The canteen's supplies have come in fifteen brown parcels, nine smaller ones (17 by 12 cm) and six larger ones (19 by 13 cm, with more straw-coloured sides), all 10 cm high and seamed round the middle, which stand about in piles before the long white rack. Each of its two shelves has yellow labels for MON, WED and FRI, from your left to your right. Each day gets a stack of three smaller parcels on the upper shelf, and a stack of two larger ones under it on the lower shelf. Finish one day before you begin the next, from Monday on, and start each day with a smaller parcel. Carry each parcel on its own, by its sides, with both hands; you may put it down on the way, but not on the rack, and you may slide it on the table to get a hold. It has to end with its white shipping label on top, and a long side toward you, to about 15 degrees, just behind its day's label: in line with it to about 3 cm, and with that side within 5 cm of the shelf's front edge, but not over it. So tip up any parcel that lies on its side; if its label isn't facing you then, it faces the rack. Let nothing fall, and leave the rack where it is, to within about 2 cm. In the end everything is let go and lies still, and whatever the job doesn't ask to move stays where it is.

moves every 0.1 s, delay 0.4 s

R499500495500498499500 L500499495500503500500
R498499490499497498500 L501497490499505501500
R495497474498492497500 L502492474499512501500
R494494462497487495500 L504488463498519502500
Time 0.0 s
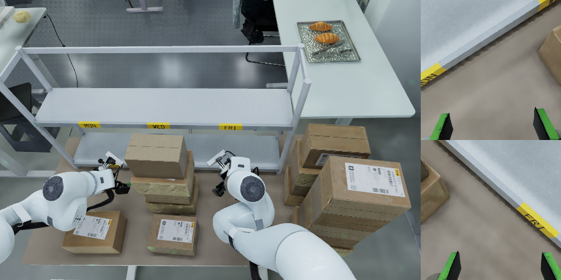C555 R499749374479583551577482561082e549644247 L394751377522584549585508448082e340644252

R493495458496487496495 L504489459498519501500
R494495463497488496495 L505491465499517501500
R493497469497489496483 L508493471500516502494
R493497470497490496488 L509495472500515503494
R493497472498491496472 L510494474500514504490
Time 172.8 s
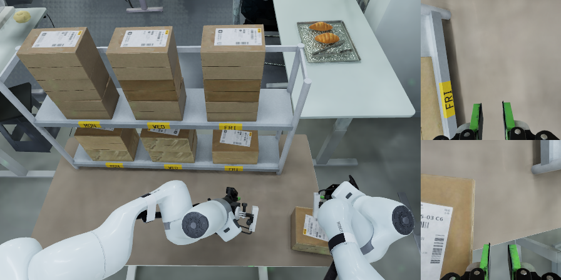C555 R588744344477585547508454588022e550654213 L512748346538580547489555417017e390660266

R536511452500499507500e509503496 L546501465494503496500
R530512457501498506500e513504494 L541501470495503497500
R518510472502498504500 L527501481496502498500
R511507483501498503500 L518501487497501499500
R503504495 L506500498
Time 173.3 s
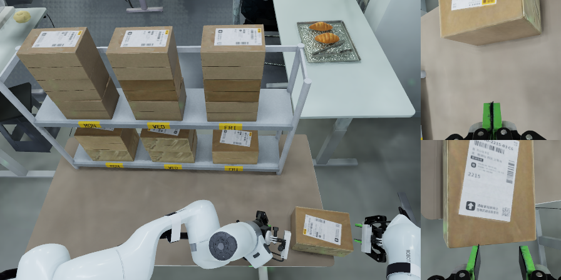C555 R610744315466584543514459590042e547656208 L538748323547581535487546412000e400667264

R501502499e506502497 L503500499
Re504503496
hold
hold
R498502499
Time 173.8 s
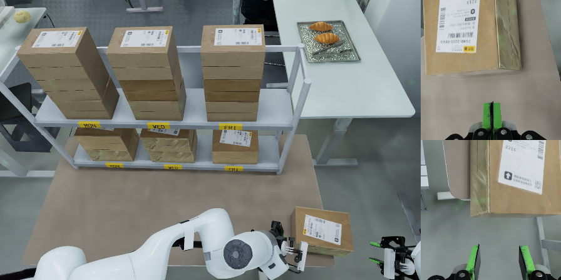C555 R618748304461581544513458590042e550658206 L548748315550581531486543411000e405673264

R499501500
hold
hold
hold
R499508503 L502507503
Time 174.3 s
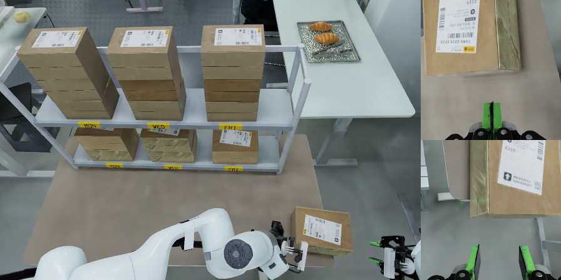C555 R617748304461581544514458590042e551658205 L548748315550581530486542410000e405673264

R499515506 L503514506
R497531515 L507531513
R495542521e529500506 L510541518
R493544522e534503505 L513542518
R493537520 L513535515
R494522511 L512519508
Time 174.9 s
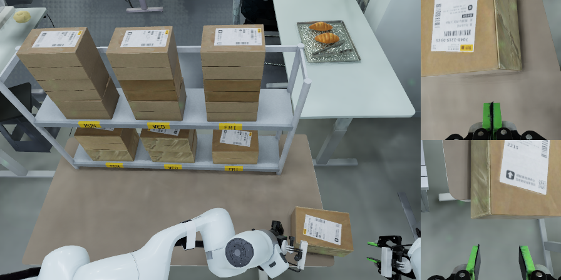C555 R617752305460581543514459590042e554657207 L548753316549582530486542410000e407676265

R493514507 L511510505
R487504505e502509487 L515503500
R483502503e498512481 L518501498
R483499503 L517500498
R488500501 L513500499
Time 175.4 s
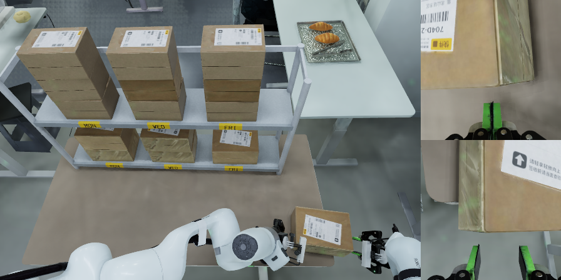C555 R614770314460581543514459590042e566657211 L554771324550581530486542410000e415689270

R487495502 L509494499
R487491503 L506488498
R480480508 L498476502501499500500
R475472512500498501500e488510482 L492466505501498501500
R464467522500498500500e489510484 L481461513509496503500
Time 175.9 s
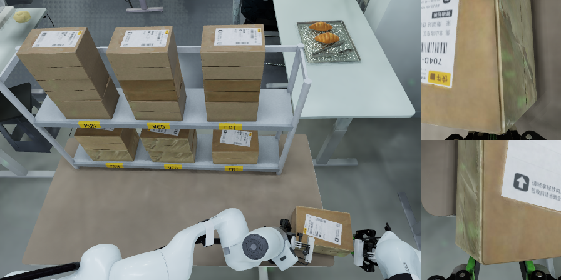C555 R610770315462582544514458590042e565660206 L560772324548582530486542410000e417696271

R458469527500497500500 L475462518516495503500
R453471531499497499500 L471466519522493502500
R453472532499497500500 L472465520524494501500
R452473533500497500500 L472468522526495500500
R453474532500498500500 L473468522526496499500
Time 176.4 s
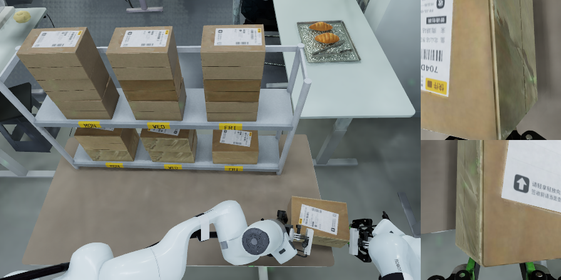C555 R601756324464582544512457590042e562662202 L551758332540581543488551415000e414688267

R452474532 L473468522524497498500
R451475532500498500500 L472469522522498498500
R456480527 L478474518515499498500
R461484522499498500500 L483479513509500498500
R471489513 L493483507504502499500
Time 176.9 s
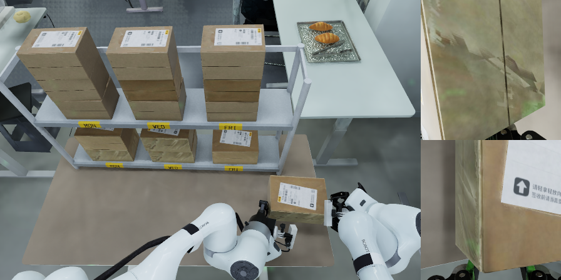C555 R585743340466584542508458590042e563661204 L534744346531558575494580441000e410678253

R476492509 L499487502502502498500
R484498503 L506492496501503498514
R487499501 L509494494501503499514
R488500500 L510496494501503498526
R487500500 L511496495500503498516
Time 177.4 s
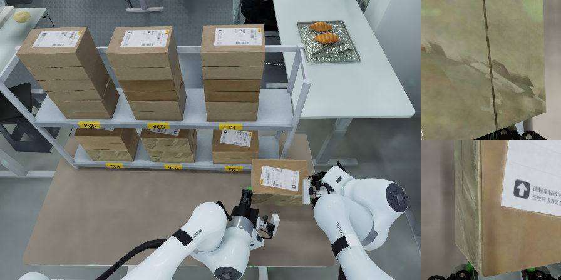C555 R571734352468585542506458590042e565657210 L521735356527542587496590457000e407676245

R487500500 L511496496500503498528e500499504
R487500499 L511496496500503499521
R487499499500499502486 L511495495501503499512
R488498499500499502486 L511495494501503498500
R488498499500499502473 L510496494
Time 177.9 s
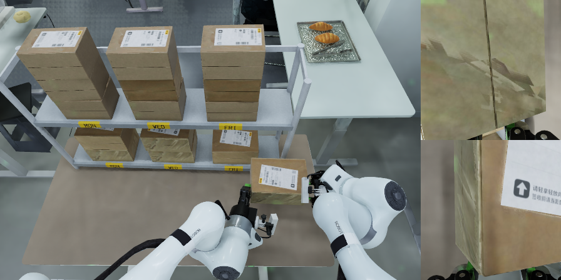C555 R571734352468585542506458590042e565657210 L520734357527542587497590457026e407675244

R487498499500499502482 L510496495
R487498499500499502472 L510496495
R487498499500498502477 L510495495
R487499499500498502486 L511495494
R487499499500499502495 L511495494
